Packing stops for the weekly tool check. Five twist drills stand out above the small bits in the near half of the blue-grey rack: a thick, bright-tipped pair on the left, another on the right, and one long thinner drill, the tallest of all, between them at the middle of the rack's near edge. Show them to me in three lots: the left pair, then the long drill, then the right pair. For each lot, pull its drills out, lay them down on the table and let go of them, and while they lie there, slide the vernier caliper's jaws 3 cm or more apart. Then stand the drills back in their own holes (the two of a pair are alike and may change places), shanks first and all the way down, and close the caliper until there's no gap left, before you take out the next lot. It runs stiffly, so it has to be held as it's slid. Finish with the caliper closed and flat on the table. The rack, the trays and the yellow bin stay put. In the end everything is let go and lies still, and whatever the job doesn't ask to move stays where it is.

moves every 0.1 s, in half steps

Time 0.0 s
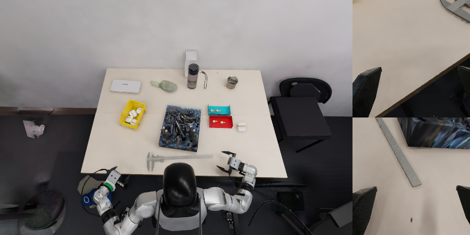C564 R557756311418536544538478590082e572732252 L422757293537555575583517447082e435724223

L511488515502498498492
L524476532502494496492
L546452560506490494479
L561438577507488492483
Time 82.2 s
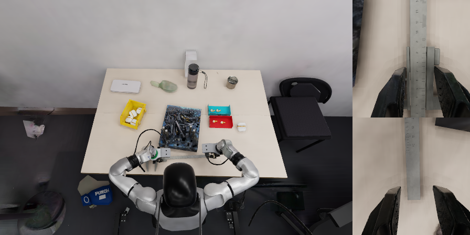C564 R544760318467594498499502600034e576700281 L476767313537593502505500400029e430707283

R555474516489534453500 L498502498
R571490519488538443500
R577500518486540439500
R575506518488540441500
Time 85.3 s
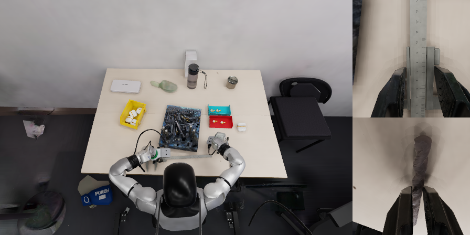C564 R569767326528595489542499591011e565706294 L476767312537593502506500400029e430707283

R495508492496502502489
R497508492496502502490
R495508492496500502490
R495504492
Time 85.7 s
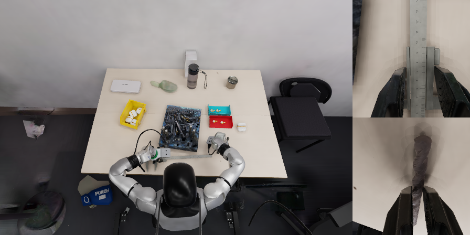C564 R569767326528595488543499590011e565706294 L476767312537593502506500400029e430707283

R497500492
R496486494
R498474494
R488444497505502510490
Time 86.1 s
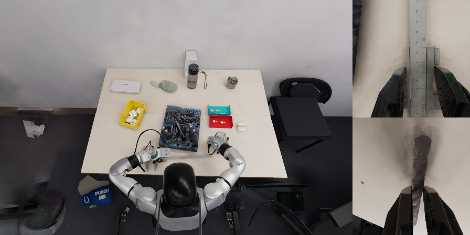C564 R568764325526596487542501591011e566704293 L476767312537593502506500400029e430707283

R480422499511502519490
R450402498521502540490
R426394499528502554490
R410392495531502564490
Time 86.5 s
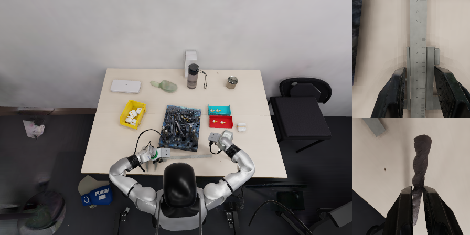C564 R562748324504600498546500589011e573695286 L476767312537593502506500400029e430707283

R400390499533500567490
R392398500535500567490
R390406496535500567490
R380416495535500567490
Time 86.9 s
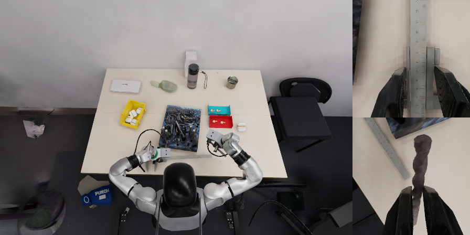C564 R545732323467593518549500587011e577692278 L476767312537593502506500400029e430707283

R374420493535502567490
R366426492535502569490e510488467
R362428494537502569490e508486469
R359434502537502569490
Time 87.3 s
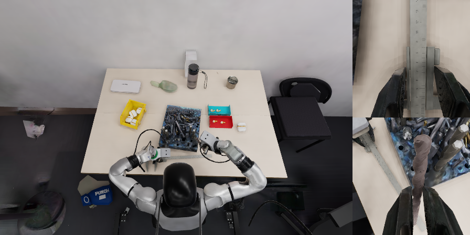C564 R523722322437569536550500587011e578692274 L476767312537593502506500400029e430707283

R361446506533502569490
R379454531532502562490
R396466549528504554490
R432486551518506531490
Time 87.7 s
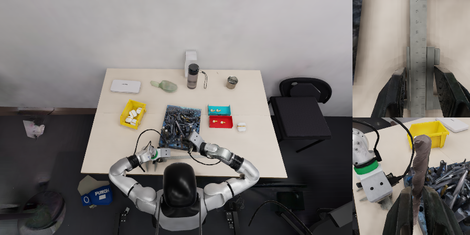C564 R503717325418538543547504588011e577700280 L476767312537593502506500400029e430707283

R460500547511508513490
R482510533506506502490
R490522521
R499524512
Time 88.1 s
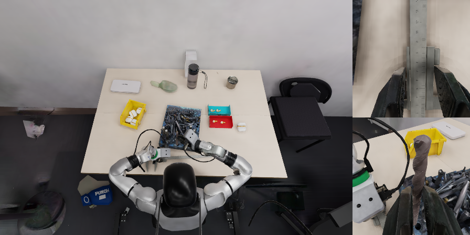C564 R497720331417532546550504587011e573707286 L476767312537593502506500400029e430707283

R501522508
R502512504
R500506504
hold
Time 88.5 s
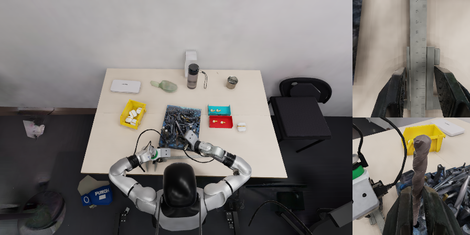C564 R497723331418532547551503586011e573709286 L476767312537593502506500400029e430707283

R498496502
R500494502
R500494502
R500494502
R500494502
R500494502
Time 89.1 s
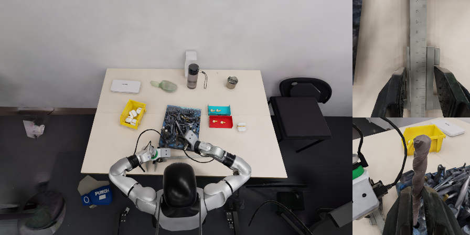C564 R497723331418532547550503586011e573709286 L476767312537593502506500400029e430707283

R500494502
R500496502
hold
hold
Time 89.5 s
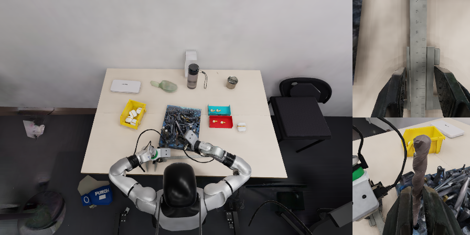C564 R497723331418531547550503586011e573709286 L476767312537593502506500400029e430707283

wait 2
R502506500
R504512500
R504512498
R504512498
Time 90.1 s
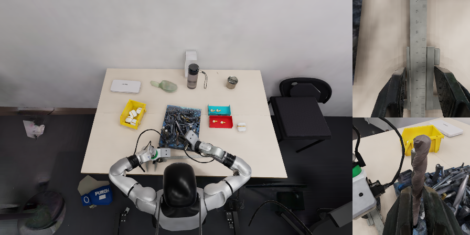C564 R498724332418531548551503586011e573710285 L476767312537593502506500400029e430707283

R504514498
R504514498
R504510498
R502506498
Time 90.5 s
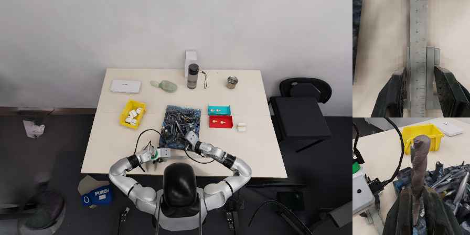C564 R498725332418531548551503586011e573711284 L476767312537593502506500400029e430707283

R500504498
R500504498
R500506498
R500504498
R500508498
R500510498
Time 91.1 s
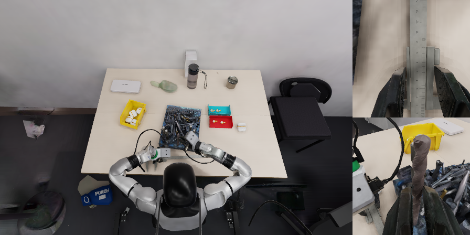C564 R498726332418531548551503586011e573711284 L476767312537593502506500400029e430707283

R500512498
R500512498
R500516498
R498518498
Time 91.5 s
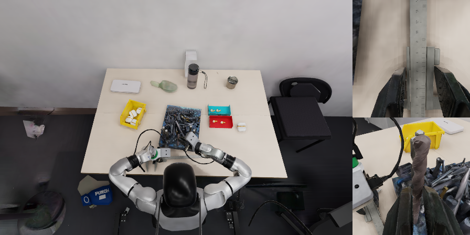C564 R498728332418531548551503586011e573712284 L476767312537593502506500400029e430707283

R498516498502500498490
R498516498
R498516498
R498516498
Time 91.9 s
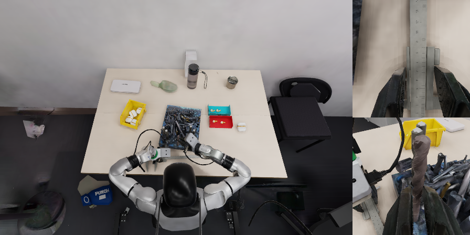C564 R498731331418531548551502586011e573713283 L476767312537593502506500400029e430707283

R498514500
R498516498
R498514498502498498490
R498514498
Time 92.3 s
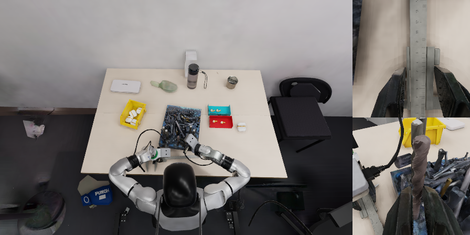C564 R498734331418531548551501586011e573715283 L476767312537593502506500400029e430707283

R498516498
R498516498
R498516498
R500522496
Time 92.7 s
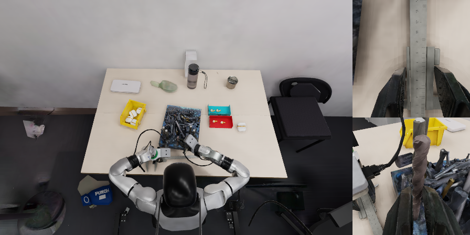C564 R497734331417529548550500587011e573716283 L476767312537593502506500400029e430707283

R500500500500500500490
R500500500500500500490
hold
hold
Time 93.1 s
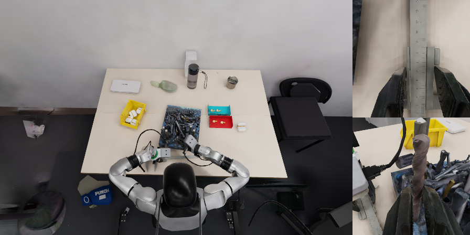C564 R497734331417528548550500587011e572716283 L476767312537593502506500400029e430707283

hold
R502502500498500500528
R502502500498500500528
R500502500500500500521
hold
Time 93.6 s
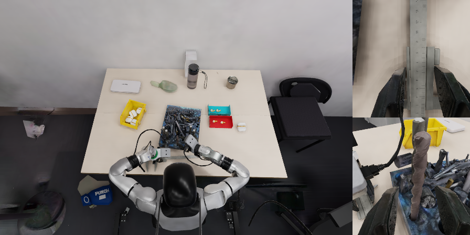C564 R498735331417529548550500586037e573716283 L476767312537593502506500400029e430707283

hold
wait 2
R504498494
R511496491
R521492486
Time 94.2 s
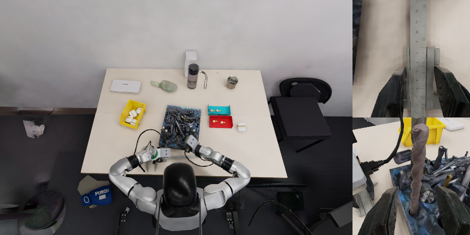C564 R499735331418530549551499586038e574715281 L476767312537593502506500400029e430707283

R525488482
R544488473498494494500
R560488468495488488500
R581498466490478469500
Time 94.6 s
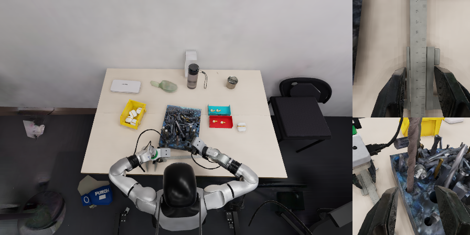C564 R510735326419537545547497588038e578707275 L476767312537593502506500400029e430707283

R591504469487468459500
R594524475486466451500
R594542479486466447500
R588564480486466445500
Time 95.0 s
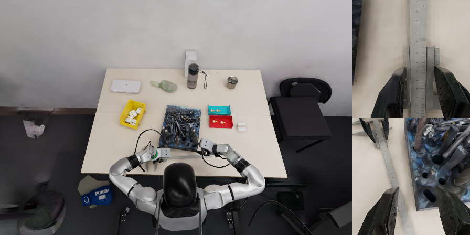C564 R524739321425562523524494597038e580698272 L476767312537593502506500400029e430707283

R588582482484468441500
R577590486486472443500
R571590489486474445500
R559578490489478453500
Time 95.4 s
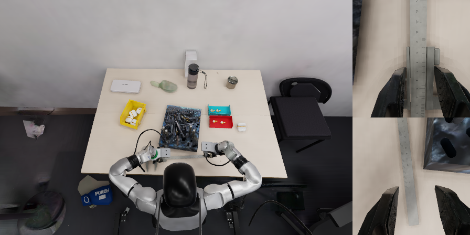C564 R535753318445583504503497600038e579701276 L476767312537593502506500400029e430707283

R553566494491482461500
R540546495494488471500
R528532498495492480500
R518516499499496488500
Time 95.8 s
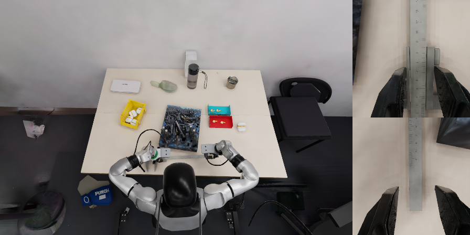C564 R540760317458591498495500600038e578704278 L476767312537593502506500400029e430707283

R512508501498500494500
R508502501
R506500502
R506500502
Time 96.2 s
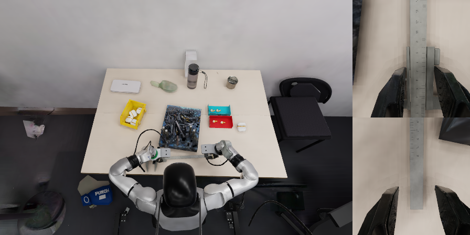C564 R541761317459591497495501600038e577705279 L476767312537593502506500400029e430707283

R506500502
R504500502
hold
hold
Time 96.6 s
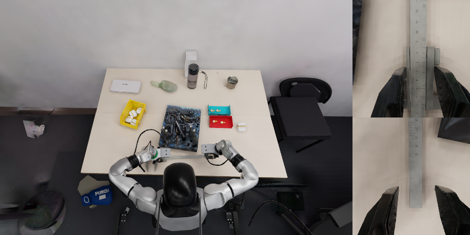C564 R541761317460592497495501600038e577705279 L476767312537593502506500400029e430707283

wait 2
R504506500
R508514501
R506524500
R504532498
